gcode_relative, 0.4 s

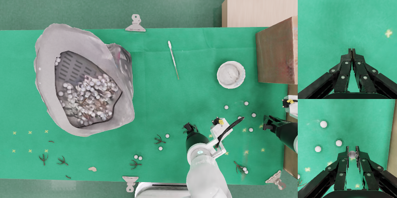R 483 -245 62, 9 -1 -100, -2 -100 1, 13. L 438 9 45, 10 -5 -99, -79 -61 -5, 2. Camera 625 126 889, -10 6 -99, 2 -100 -6

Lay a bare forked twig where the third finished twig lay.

T1 G91 G1 X0.0 Y0.0 Z0.0 A0.0 B0.0 C0.0 S0.0
T2 G91 G1 X8.0 Y-12.4 Z-21.1 A-0.1 B-0.1 C1.3 S0.0
